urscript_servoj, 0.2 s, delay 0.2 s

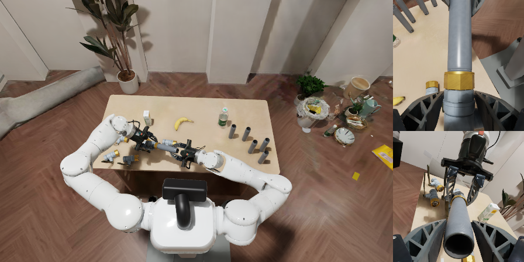R joints -39 -43 14 -116 29 14 9, 393 99 206, 35 87 -34, 87 -17 47, 33. L joints -2 -29 20 -76 -42 -21 -68, 439 220 163, -4 -66 -75, -94 28 -20, 40. Camera -153 -35 1273, 54 1 -84, 6 -100 2
servoj([-0.6804, -0.7522, 0.2366, -2.0256, 0.5004, 0.2456, 0.1615]) # right
rq_move(149) # right
servoj([-0.0321, -0.4994, 0.3538, -1.3326, -0.7284, -0.3723, -1.1884]) # left
rq_move(126) # left

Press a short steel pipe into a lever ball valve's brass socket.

servoj([-0.9193, -0.8303, 0.5201, -2.0092, 1.1699, 0.4636, 0.0008]) # right
rq_move(199) # right
servoj([-0.0352, -0.4975, 0.3526, -1.3406, -0.7304, -0.3685, -1.1885]) # left
rq_move(185) # left
